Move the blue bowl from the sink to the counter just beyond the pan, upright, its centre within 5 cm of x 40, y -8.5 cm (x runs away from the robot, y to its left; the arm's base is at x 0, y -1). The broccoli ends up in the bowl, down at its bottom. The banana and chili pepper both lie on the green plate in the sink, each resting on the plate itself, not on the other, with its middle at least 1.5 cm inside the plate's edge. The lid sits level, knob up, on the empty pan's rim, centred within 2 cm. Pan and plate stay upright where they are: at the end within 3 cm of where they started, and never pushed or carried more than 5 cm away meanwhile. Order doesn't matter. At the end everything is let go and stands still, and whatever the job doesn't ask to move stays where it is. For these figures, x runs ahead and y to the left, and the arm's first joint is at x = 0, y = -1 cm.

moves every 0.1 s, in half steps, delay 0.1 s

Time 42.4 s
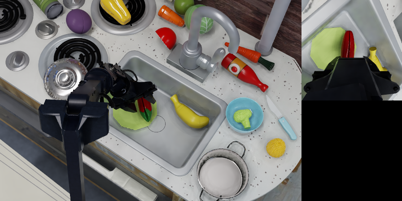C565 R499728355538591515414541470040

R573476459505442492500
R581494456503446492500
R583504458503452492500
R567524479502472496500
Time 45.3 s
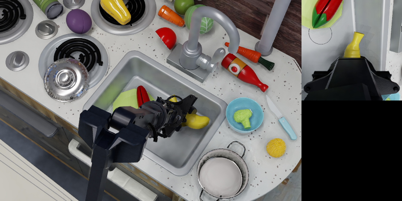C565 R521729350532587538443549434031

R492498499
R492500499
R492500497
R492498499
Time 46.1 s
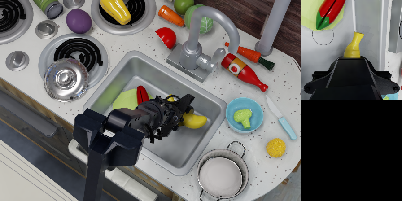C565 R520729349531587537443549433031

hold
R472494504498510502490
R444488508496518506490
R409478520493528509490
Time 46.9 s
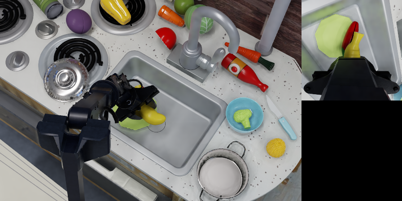C565 R495725352532593517416536459031

R443542524495522508490
R483552515494516504490
R511550511496510502490
R517538509498506502490
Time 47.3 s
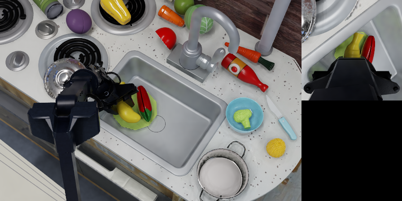C565 R488732354530595510411531467031

R515528507
R509514509
R507506508
R505502508
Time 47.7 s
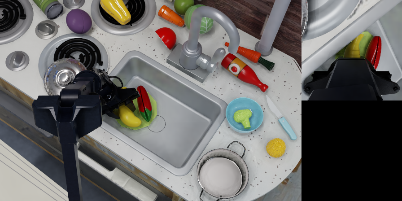C565 R488736354529595508410530467031

R505502508
R505502508
R502502504
hold
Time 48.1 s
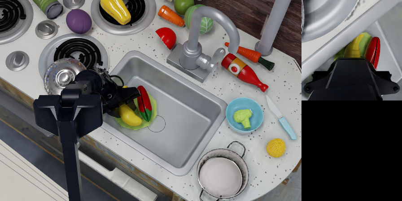C565 R489736355529595509410530468031

hold
hold
R502500502500500500514
R500500502500500500514
R500500500500500500512
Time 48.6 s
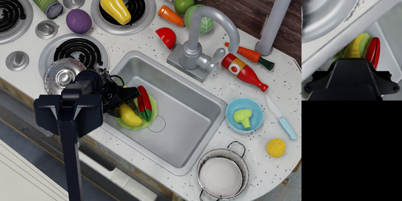C565 R489736355529595509410530469037

hold
hold
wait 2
R485464491
R469428484502500504500
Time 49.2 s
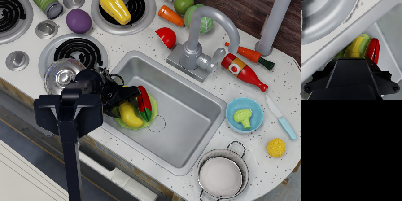C565 R489736356529595509410530469043

R455394487507496512500
R449378487509494517500
R426404505509494517500
R407432524511494517500
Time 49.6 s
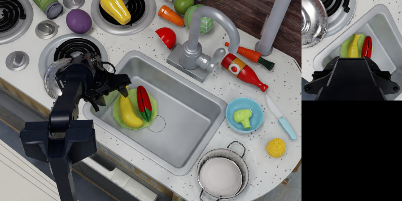C565 R482717355521597515407524472043

R386468536509492517500
R376486540509494517500
R404508533505496512500
R437528520498494504500
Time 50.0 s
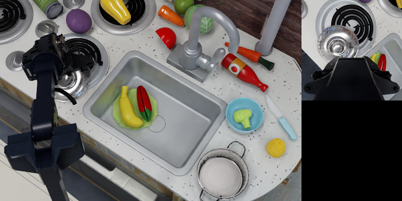C565 R460711363508597524406515470043

R469522510
R486510503
R492500499
R492500499
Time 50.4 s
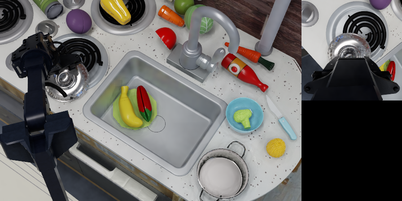C565 R458714364508597522406515469043

R492498499
R494498498
R494500498
hold
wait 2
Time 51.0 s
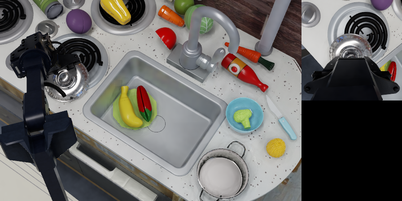C565 R457714364507597522406514469043

hold
R506514500
R514532499
R512532497
R510526497
R508516495
R506510496
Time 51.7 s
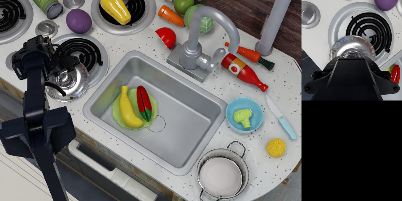C565 R456717365506597523406514468043

R506506496
R506506496
R506506496
R508506495
R504504498
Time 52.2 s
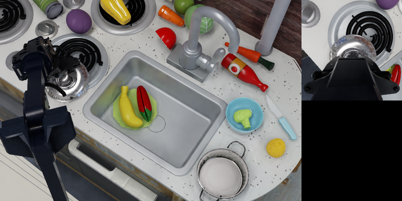C565 R456718364506597522406514468043

R502502498
hold
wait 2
R502502500500500500460
R502502500500500500460
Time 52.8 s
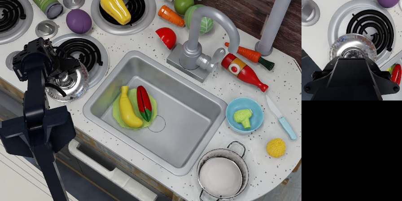C565 R456718364507597522406514468037

R502500500500502500470
R500498500500500500483
R500500500500500500483
R502500500500500500483
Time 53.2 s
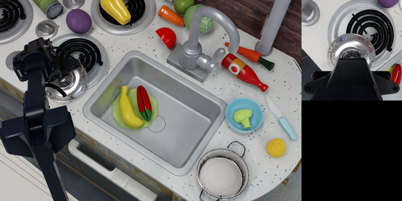C565 R456718364506597522406514468018

R492478503
R486458505
R488448505
R490446505
R493456509
R492474507
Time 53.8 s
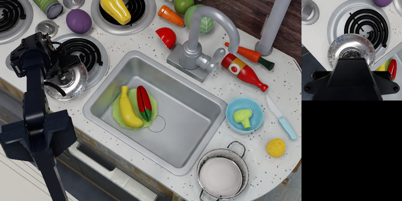C565 R457713363508598520406514469018

R494486506
R494488504
R494488504
R494488504
R494490504
R496492502
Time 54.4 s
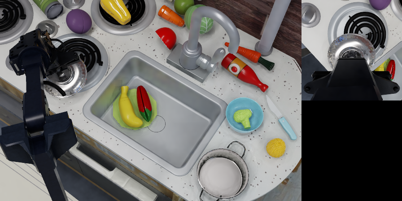C565 R457712364508598521406514470018

R498496500
hold
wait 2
R535500482498500500490
R570502461496500502490
